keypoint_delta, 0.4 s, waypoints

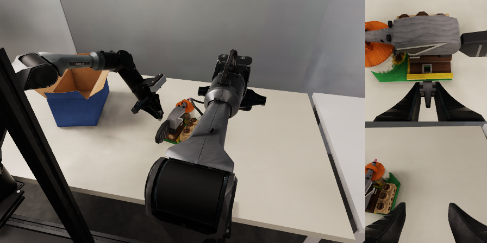R 137 394 557, 21 72 66, 96 -1 -29, 54. L -82 553 705, 53 82 -22, -41 3 -91, 17. Camera 630, 1 64 77, 100 -1 0

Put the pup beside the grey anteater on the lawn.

R500500500504500499496500501 L512510498514491505502493479
